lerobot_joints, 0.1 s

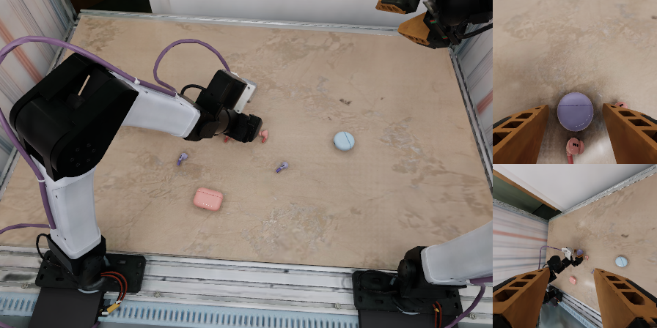R joints 2 87 106 -69 -34 24, 352 -199 361, 51 56 -65, 1 -76 -65, 59. L joints -37 111 56 6 -6 -11, 380 44 26, 59 -30 -75, -43 -90 2, 66. Camera -125 8 716, 48 1 -87, 6 -100 2
{"right_j1.pos": 1.8, "right_j2.pos": 87.1, "right_j3.pos": 105.8, "right_j4.pos": -69.4, "right_j5.pos": -33.7, "right_j6.pos": 24.3, "right_grip.pos": 64, "left_j1.pos": -36.6, "left_j2.pos": 110.7, "left_j3.pos": 55.6, "left_j4.pos": 6.0, "left_j5.pos": -5.8, "left_j6.pos": -10.7, "left_grip.pos": 71}

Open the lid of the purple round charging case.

{"right_j1.pos": 1.8, "right_j2.pos": 87.1, "right_j3.pos": 105.8, "right_j4.pos": -69.4, "right_j5.pos": -33.7, "right_j6.pos": 24.3, "right_grip.pos": 65, "left_j1.pos": -36.5, "left_j2.pos": 112.6, "left_j3.pos": 56.4, "left_j4.pos": 5.4, "left_j5.pos": -5.7, "left_j6.pos": -10.6, "left_grip.pos": 73}
